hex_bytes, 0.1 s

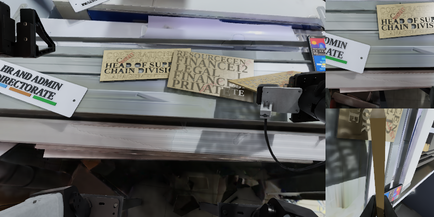R 294 409 239, 7 71 70, -10 -70 71, 7. L -256 243 238, 5 88 47, 100 -2 -6, 98. Camera 551, -3 91 42, 100 4 0

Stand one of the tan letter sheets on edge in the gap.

7BF8818208537D781BFFF800800800800800800000
